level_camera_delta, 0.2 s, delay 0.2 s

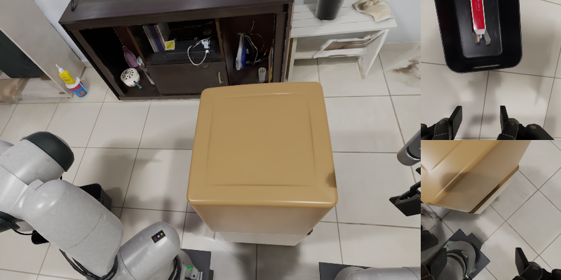R 313 573 173, -14 98 16, 77 0 64, 89. L -800 972 310, 1 98 18, -3 -18 98, 54. Camera 1030, -15 86 49, 99 17 0

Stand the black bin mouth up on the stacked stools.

R499500499501500501500 L376604445502485502497
